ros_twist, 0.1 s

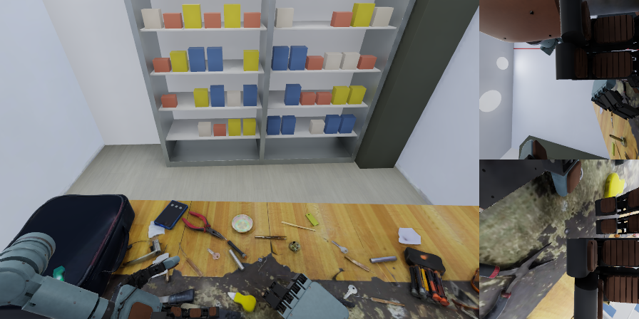R 275 -103 17, 28 5 -96, -88 -38 -28, 42, tips -74 -74 107, -81 -126 117, -59 -139 114, -14 -81 61, 5 -92 52. L 256 104 188, 22 -76 61, -39 -64 -66, 146, tips -82 47 121, -118 210 87, -92 222 82, -12 82 61, 8 92 53. Base. Camera 56 2 664, 79 0 -61, -1 -100 0

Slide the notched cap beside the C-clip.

right_twist: {linear: {x: -0.008, y: 0.000, z: 0.056}, angular: {x: -0.03, y: 0.00, z: 0.01}}
right_gripper: {position: 0.045}
right_thumb: {thumb_x: 0.004, thumb_y: 0.013, thumb_z: 0.009}
right_index: {index_x: 0.000, index_y: 0.000, index_z: 0.000}
right_middle: {middle_x: 0.000, middle_y: 0.000, middle_z: 0.000}
right_ring: {ring_x: 0.000, ring_y: 0.000, ring_z: 0.000}
right_little: {little_x: 0.000, little_y: 0.000, little_z: 0.000}
left_twist: {linear: {x: 0.000, y: 0.000, z: 0.000}, angular: {x: 0.00, y: 0.00, z: 0.00}}
left_gripper: {position: 0.147}
left_thumb: {thumb_x: 0.000, thumb_y: 0.000, thumb_z: 0.000}
left_index: {index_x: 0.000, index_y: 0.000, index_z: 0.000}
left_middle: {middle_x: 0.000, middle_y: 0.000, middle_z: 0.000}
left_ring: {ring_x: 0.000, ring_y: 0.000, ring_z: 0.000}
left_little: {little_x: 0.000, little_y: 0.000, little_z: 0.000}
cmd_vel: {linear: {x: 0.000, y: 0.000}, angular: {z: 0.00}}
